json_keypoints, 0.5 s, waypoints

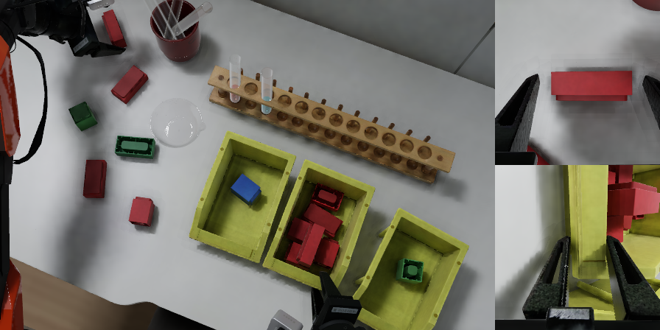R 285 -44 43, 66 46 -59, 66 3 75, 27. L 545 468 30, 52 -38 -76, -68 -72 -10, 85. Camera 178 29 937, 25 12 -96, 42 -91 0
{"right": {"points": [205.6, -99.6, 114.0, 269.4, -44.9, 25.2, 300.2, -43.4, 60.7]}, "left": {"points": [482.1, 514.3, 121.0, 508.7, 430.1, 24.2, 580.8, 506.2, 35.1]}}

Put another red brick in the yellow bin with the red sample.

{"right": {"points": [205.6, -99.6, 114.2, 273.7, -44.5, 30.4, 296.0, -43.5, 56.1]}, "left": {"points": [482.5, 514.8, 117.5, 520.7, 443.1, 22.2, 569.3, 495.0, 29.4]}}
